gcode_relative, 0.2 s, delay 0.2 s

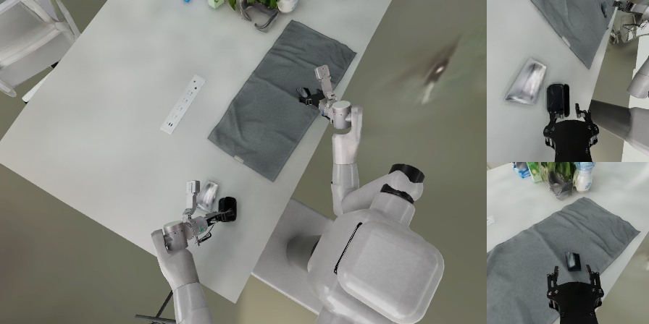R 339 -542 90, 53 -46 -71, -67 -75 -1, 70. L 408 40 87, -30 -57 -77, -71 -41 58, 30. Camera 301 92 1246, 12 -21 -97, -88 -48 0

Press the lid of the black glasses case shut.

T2 G91 G1 X-7.7 Y-9.5 Z-18.8 A4.8 B-8.5 C0.3 S30.1
